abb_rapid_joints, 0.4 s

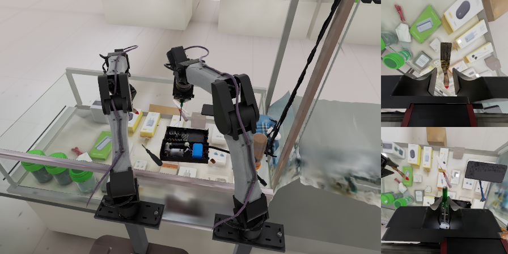R joints 37 118 102 -36 15 26, 435 103 140, 64 16 -75, 13 -99 -10, 12. L joints 20 153 144 -66 -11 -31, 504 389 23, 19 26 -95, 80 -60 -1, 43. Camera -370 -74 774, 71 13 -69, 18 -98 0
T_ROB_R: MoveAbsJ [36.7,117.7,102.1,-35.6,14.5,25.9], vmax, fine, tool0;
T_ROB_R: g_MoveTo 12.4;
T_ROB_L: MoveAbsJ [20.3,152.7,144.0,-65.5,-10.6,-31.4], vmax, fine, tool0;
T_ROB_L: g_MoveTo 42.8;

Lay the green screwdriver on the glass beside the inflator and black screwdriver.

T_ROB_R: MoveAbsJ [40.5,122.8,106.8,-36.9,11.3,21.7], vmax, fine, tool0;
T_ROB_R: g_MoveTo 0.0;
T_ROB_L: MoveAbsJ [20.3,153.0,142.9,-63.5,-10.5,-30.3], vmax, fine, tool0;
T_ROB_L: g_MoveTo 42.7;
